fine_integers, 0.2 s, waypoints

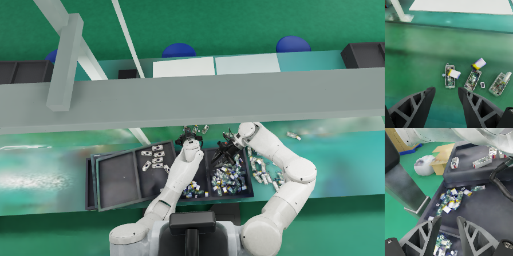R 320 -129 188, -49 69 -53, 87 37 -32, 24. L 521 5 100, 65 7 -76, 12 -99 1, 32. Camera 78 -1 1315, 37 -2 -93, -6 -100 0
32024,-12921,18762,-13355,-16887,-3331,2354,52078,537,10007,-29056,-1777,-10830,3165

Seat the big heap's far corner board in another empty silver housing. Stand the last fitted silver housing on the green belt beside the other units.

done
